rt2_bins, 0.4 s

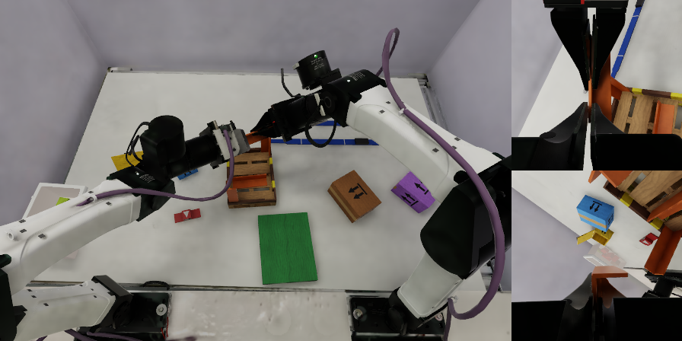R 371 5 196, 24 59 -77, -77 -37 -52, 3. L 352 45 197, 54 -81 -23, -77 -37 -52, 3. Camera 9 3 706, 45 1 -89, 2 -100 -1

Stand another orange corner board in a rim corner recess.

0 128 128 129 127 127 128 255 128 128 128 128 127 128 199
